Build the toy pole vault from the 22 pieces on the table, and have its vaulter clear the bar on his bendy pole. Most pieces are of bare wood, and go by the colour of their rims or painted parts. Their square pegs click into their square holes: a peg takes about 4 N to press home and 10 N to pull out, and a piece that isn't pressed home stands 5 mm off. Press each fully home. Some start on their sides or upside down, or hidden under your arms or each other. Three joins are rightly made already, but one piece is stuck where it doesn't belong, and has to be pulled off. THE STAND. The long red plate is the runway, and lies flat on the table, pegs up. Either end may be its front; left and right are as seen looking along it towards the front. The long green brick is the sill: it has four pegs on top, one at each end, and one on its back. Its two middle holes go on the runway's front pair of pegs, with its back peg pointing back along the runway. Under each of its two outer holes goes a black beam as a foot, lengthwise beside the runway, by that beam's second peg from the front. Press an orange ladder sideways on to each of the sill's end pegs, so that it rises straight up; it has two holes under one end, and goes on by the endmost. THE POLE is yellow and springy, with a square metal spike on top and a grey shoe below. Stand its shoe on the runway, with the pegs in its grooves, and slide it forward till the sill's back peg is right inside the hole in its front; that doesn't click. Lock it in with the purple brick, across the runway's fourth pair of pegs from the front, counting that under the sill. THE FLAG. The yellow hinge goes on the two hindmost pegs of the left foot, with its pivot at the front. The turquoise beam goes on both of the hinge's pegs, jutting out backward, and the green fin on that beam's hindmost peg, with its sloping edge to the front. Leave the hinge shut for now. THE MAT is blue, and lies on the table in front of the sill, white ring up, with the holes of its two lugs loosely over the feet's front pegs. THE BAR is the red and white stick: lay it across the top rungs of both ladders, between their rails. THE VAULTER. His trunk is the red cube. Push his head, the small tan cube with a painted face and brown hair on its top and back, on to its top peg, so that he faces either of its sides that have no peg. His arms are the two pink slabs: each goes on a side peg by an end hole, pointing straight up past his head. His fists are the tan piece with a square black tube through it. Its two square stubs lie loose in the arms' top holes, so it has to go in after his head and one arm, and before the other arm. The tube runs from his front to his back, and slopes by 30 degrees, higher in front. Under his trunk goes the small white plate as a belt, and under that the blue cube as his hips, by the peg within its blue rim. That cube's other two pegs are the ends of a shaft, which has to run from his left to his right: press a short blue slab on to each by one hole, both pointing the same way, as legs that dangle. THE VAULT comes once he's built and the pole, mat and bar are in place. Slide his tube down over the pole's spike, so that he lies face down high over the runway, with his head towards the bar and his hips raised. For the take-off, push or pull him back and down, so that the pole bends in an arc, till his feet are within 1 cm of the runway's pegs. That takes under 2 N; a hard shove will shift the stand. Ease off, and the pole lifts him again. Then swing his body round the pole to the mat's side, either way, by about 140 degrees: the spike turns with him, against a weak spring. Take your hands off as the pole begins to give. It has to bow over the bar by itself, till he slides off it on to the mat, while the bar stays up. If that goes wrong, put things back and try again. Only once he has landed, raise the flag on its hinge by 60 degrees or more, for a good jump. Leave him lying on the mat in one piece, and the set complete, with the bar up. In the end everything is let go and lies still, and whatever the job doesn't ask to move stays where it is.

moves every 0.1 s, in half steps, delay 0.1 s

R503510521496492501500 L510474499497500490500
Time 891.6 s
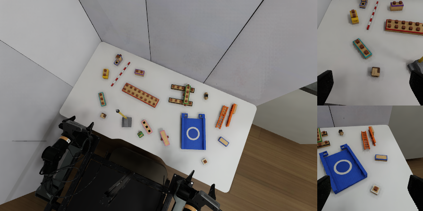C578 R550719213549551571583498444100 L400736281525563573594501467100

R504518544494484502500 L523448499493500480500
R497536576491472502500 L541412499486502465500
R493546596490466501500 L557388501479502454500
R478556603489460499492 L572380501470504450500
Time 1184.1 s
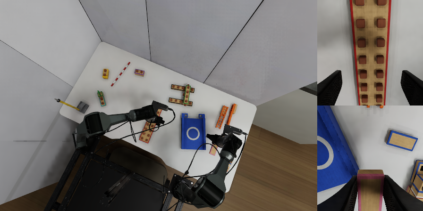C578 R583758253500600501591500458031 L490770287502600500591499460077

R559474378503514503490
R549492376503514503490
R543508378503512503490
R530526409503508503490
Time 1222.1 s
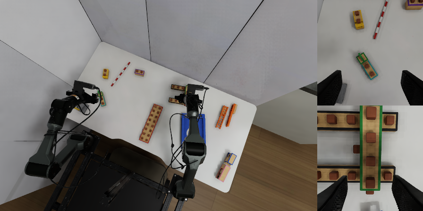C578 R542772321504597524598500481057 L407732318515585551596500472077

R502526509
R502516506
R501514504
R502514506
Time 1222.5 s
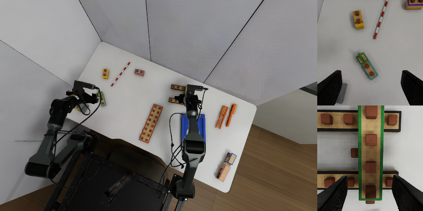C578 R542776321505597525598500481057 L407732318515585551596500472077

R502516506
R502518506
R502512506
R502506506
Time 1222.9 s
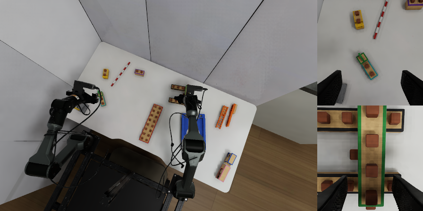C578 R542779322505597524598500481057 L407732318515585551596500472077

R502500506
R502498506502502499460
R502496506502502499460
R502494506502502499460
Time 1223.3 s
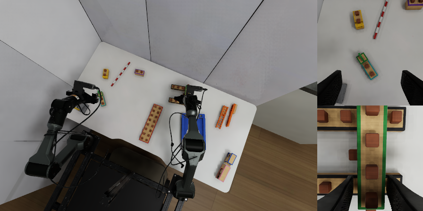C578 R542780322505597524598500480037 L407732318515585551596500472077

R502494506502502499470
R502494506502502499470
R502494506502502499470
R502494506
R502494506
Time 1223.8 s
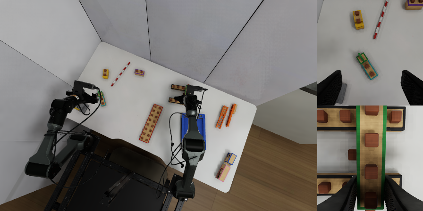C578 R542780322505597524598500480031 L407732318515585551596500472077

R501494504
R501496502
R501496502
hold
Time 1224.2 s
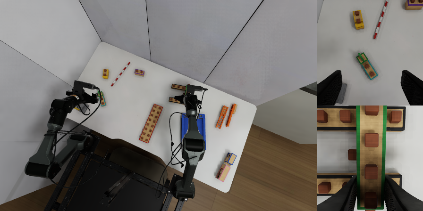C578 R543780322506597524598499479031 L407732318515585551596500472077

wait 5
R500480500
R500462500
R499442498
R497426500503496500490
R479408497503474500490
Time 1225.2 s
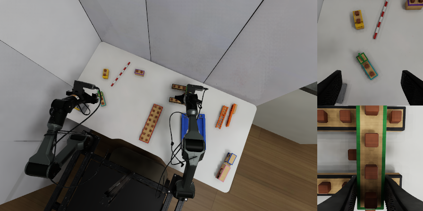C578 R543777322506597522598499479031 L407732318515585551596500472077

R461398494500450497490
R441410493499430498490
R425426493499418498490
R420446493502414499490
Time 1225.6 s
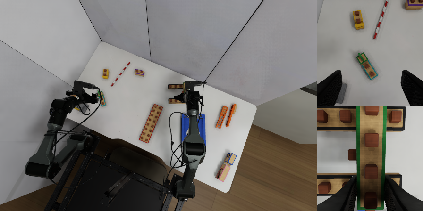C578 R539764321502598522600497505031 L407732318515585551596500472077

R420456493503412500490
R420466493506412500490
R418470491507412502490
R413482488508412503490
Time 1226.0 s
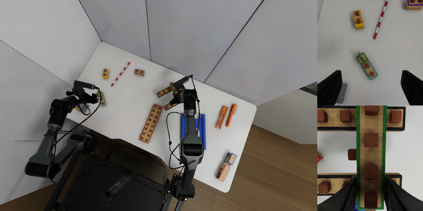C578 R529759319492598520586496551031 L407732318515585551596500472077

R409490483508412503490
R409512470505422506490
R409532459500430506490
R428542456495454507490
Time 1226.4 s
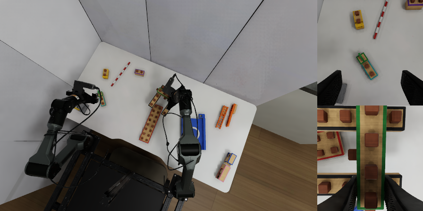C578 R517760315482597516553495584031 L407732318515585551596500472077

R449538465497474505490
R465532478500490506490
R473524487
R474518491504498505490
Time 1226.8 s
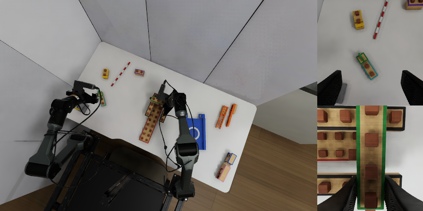C578 R511768309479597509540500592031 L407732318515585551596500472077

R474516491504500505490
R478506493504500505490
R482496497504500505490
R484488500504500505490
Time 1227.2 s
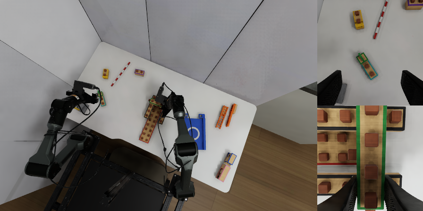C578 R509772307480598509539500592031 L407732318515585551596500472077

R487486500504500505490
R487488500504500505490
R487488500504500505490
R487488500504500505490
R487488500504500505490
R487488500504500505490
R489490499
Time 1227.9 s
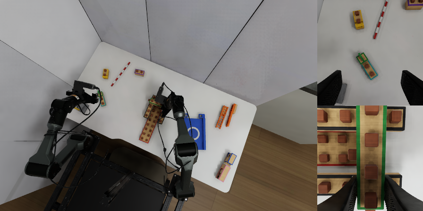C578 R508771308479597510539499592031 L407732318515585551596500472077

R494494500
R497498500
hold
hold
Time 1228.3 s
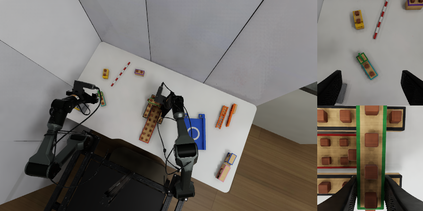C578 R507770308478597511539499592031 L407732318515585551596500472077

R497506497
R498510494
R496516493
R496516493500498503490
R495512494
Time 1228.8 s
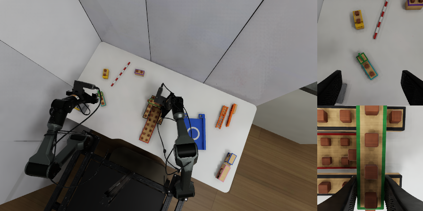C578 R507772307478597511539499592031 L407732318515585551596500472077

R495512494
R498514494
R498512494
R499508496
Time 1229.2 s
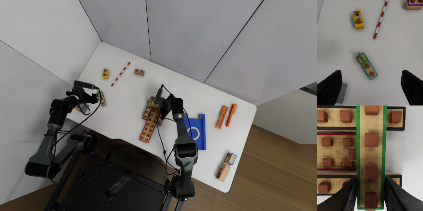C578 R507775306477597510539499592031 L407732318515585551596500472077

R497502497
hold
hold
hold
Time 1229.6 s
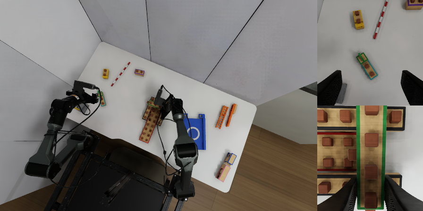C578 R506775305477597511539499592031 L407732318515585551596500472077

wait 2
R500502500
hold
R499504498
R499506498
R499508498
R500508500
R500510500
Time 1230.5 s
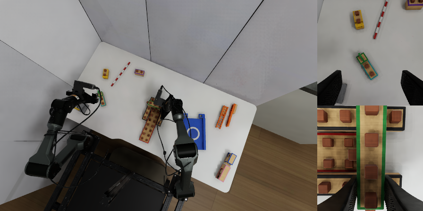C578 R506776305477597511539499592031 L407732318515585551596500472077

R500512500
R500514500
R502516499
R500518497
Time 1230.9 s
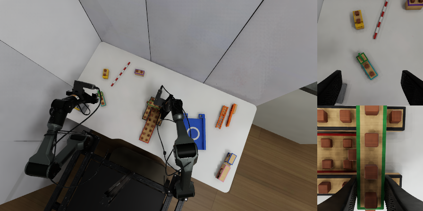C578 R506776305476596512539498592031 L407732318515585551596500472077

R500520497
R500518497
R500518497
R500518497
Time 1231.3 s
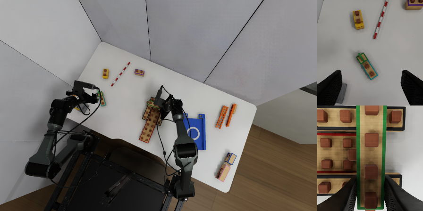C578 R506776305476596512538498592031 L407732318515585551596500472077

R500518497
R500518497
R500516497
R500514497
R500508497
R502506499
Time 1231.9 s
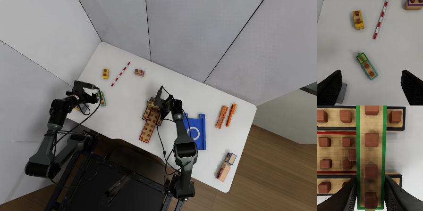C578 R506778305476596512538498592031 L407732318515585551596500472077

R502506499
R502506499
R502506499
R500506497
R502506499
R502504499
R502504499
R500506497
R500506497
R502504499
R502504499
R500506497
R502506499
R502506499
R502504499
R502504499
R500508497
R500510497
R500512497
R500514497
R500514497
R500512497
R502508499
R502504499
R502504499
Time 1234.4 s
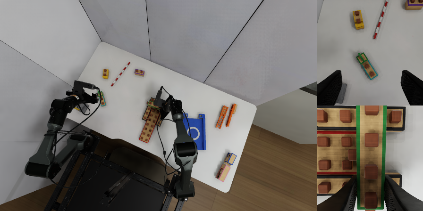C578 R506779305476596511539499592031 L407732318515585551596500472077

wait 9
R504520486495500497490
R508540475488498495490
R510556462482498494490
R514572451478496493490
R512572450478496493490
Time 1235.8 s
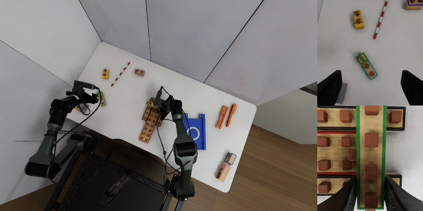C578 R506780305476597511539499592031 L407732318515585551596500472077

R512570450475496492490
R514566451476496494490
R514564451478496493490
R508542469486498496490
R502520487493500498490
R500506494497500500490
R498496501500500500490
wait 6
R500500500500500500515
R500500500500500500515
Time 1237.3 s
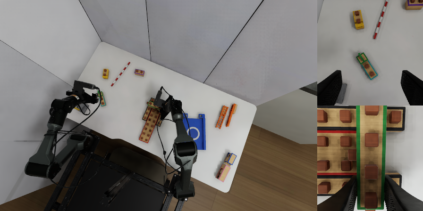C578 R506780305476597511539499592032 L407732318515585551596500472077

R500500500500500500512
R500496500
R498494501
R500494503
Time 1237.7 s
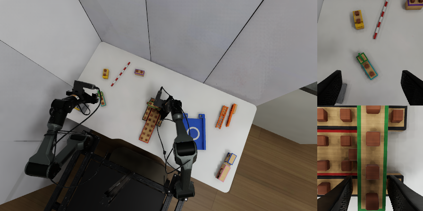C578 R506781305477597510539499592045 L407732318515585551596500472077

R500494503
R500494503
R500492503
R500492503
R500492503
R500492503
R500492503
R500492503
R500494503
R498494501
R500494503
R500494503
R501494502
R501494502
R501494502
R501494502
R501494502
R501494502
R500494503
R501494502
R501494502
R501494502
R501494502
R501494502
R501496502
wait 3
R506480498
R510458494
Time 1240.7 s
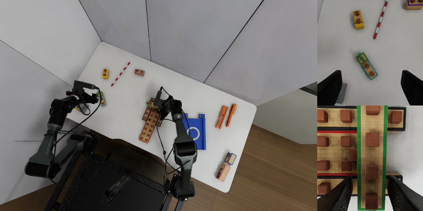C578 R506780305477597511539499592045 L407732318515585551596500472077

R519428486499502498500
R529408478
R550408460489526496500
R568414441483548496500
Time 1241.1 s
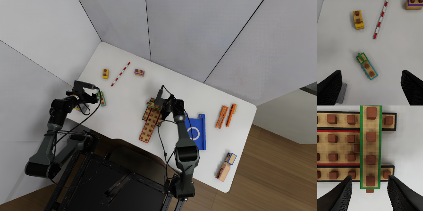C578 R508769304477597513540497592045 L407732318515585551596500472077

R575442425476568494500
R576468414472578492500
R572492412472582492500
R569504412474584491500
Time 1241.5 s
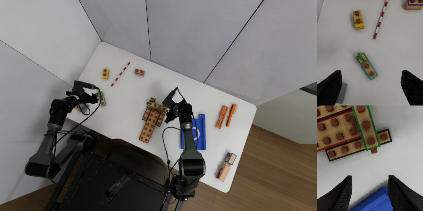C578 R519757294485598511570503571045 L407732318515585551596500472077

R568516413477586491494
R565522413478586490494
R560542417482586489500
R558558421487584488500
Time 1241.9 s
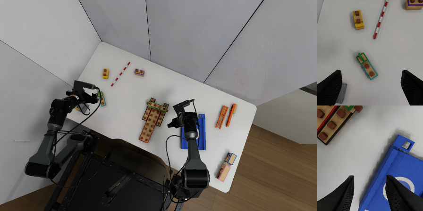C578 R529758279494600503595505530040 L407732318515585551596500472077

R544576447491562489500
R529586470496540493500
R515562490499520496500
R509540495499508498500
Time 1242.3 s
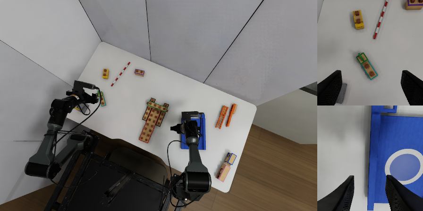C578 R535768271500600500600500497040 L407732318515585551596500472077

R505520496
R503516495
R502514493
R502514493
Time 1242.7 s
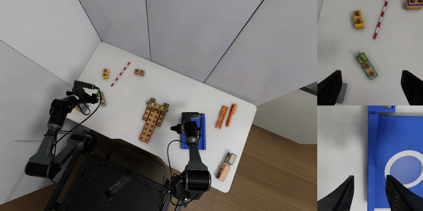C578 R535770272500600500600500495040 L407732318515585551596500472077

R502514493
R502514493
R502514493
R502512493
R502508496
R502504499
hold
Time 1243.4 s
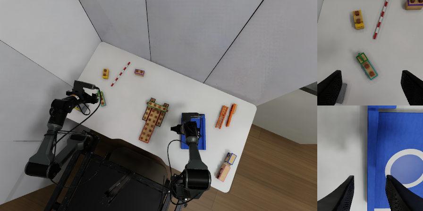C578 R535771271500600499600500495040 L407732318515585551596500472077

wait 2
R503522500
R504538499499502498500
R504538499
R503534500
R503530500
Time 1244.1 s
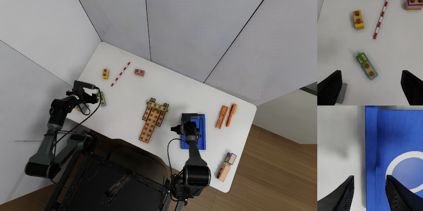C578 R536777271501600498600499495040 L407732318515585551596500472077

R501528502
R502524499
R500516500
R500514500
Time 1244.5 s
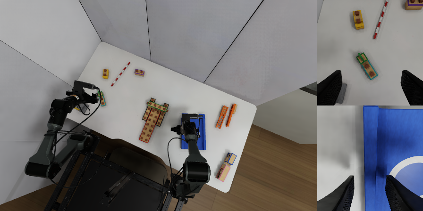C578 R536781271501600498600499494040 L407732318515585551596500472077

R500514500
R502516499
R502518499
R502512499
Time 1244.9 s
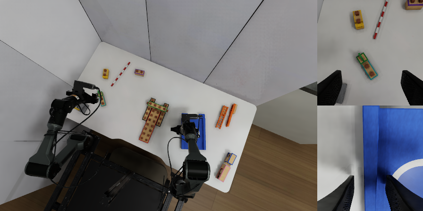C578 R536783271501600498600499494040 L407732318515585551596500472077

R499506498
R499502498500500500460
R499504498500500500460
R499504498500500500477
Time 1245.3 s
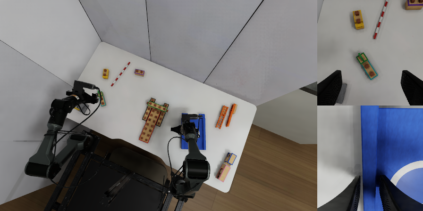C578 R536784271501600499600499494019 L407732318515585551596500472077

R499504498500500500487
R497504497500500500487
R497504497500500500487
R497504497
R497504497
R499504498
R499504498
R497502497
R497502497
R497504497
R499504498
R499486498
R499468498
R498448491500494500490
R497430490500488500490
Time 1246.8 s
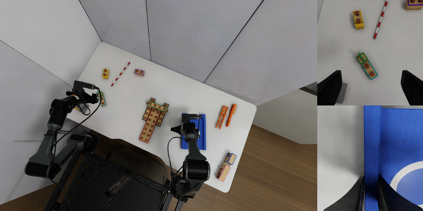C578 R536783271501600499600498494014 L407732318515585551596500472077

R492434472500462500490
R486444459500438500490
R484468448500420500490
R480490440497414500490
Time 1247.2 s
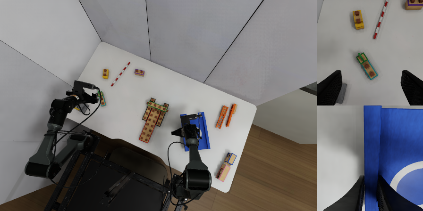C578 R536775266502600500599498515014 L407732318515585551596500472077

R481516448498422501490
R483532462501434502490
R488534486504460502490
R491530502506478500490
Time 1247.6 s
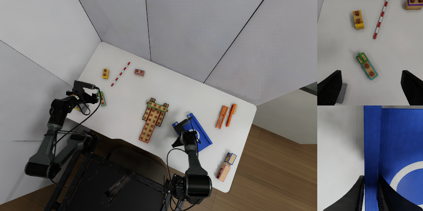C578 R535778255503600497585500553014 L407732318515585551596500472077

R494530508504492502490
R495532507
R495520504
R495508504
